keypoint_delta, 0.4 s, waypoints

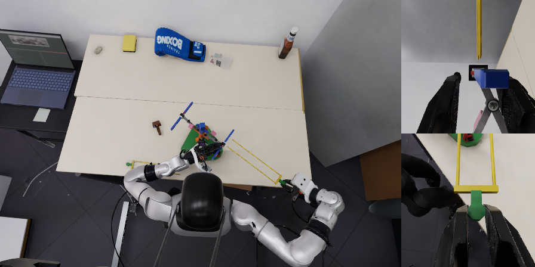R 323 857 107, -57 71 42, 61 2 79, 14. L 84 859 251, 92 0 39, 0 100 -1, 32. Camera 1079, 1 94 33, 100 -1 0

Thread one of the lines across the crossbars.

R503498495513501517497500493 L513501505499505501500496501
